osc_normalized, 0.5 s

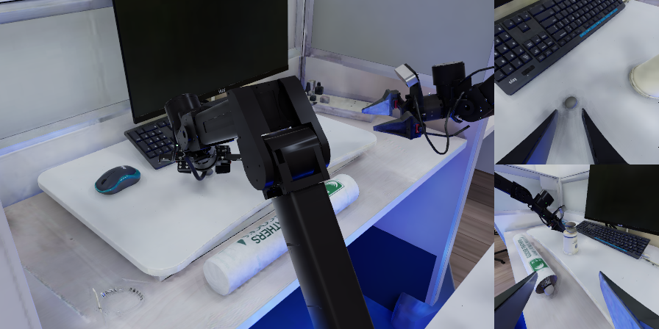R 342 -236 109, 66 73 -17, 75 -67 1, 87. L 543 73 34, 52 -53 -67, -72 -70 0, 35. Camera -117 614 516, 62 -62 -49, -71 -70 0

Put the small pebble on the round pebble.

[0.000, 0.000, 0.000, 0.000, 0.000, 0.000, -1.00, 0.044, -0.052, -0.075, 0.000, 0.000, 0.000, 0.21]
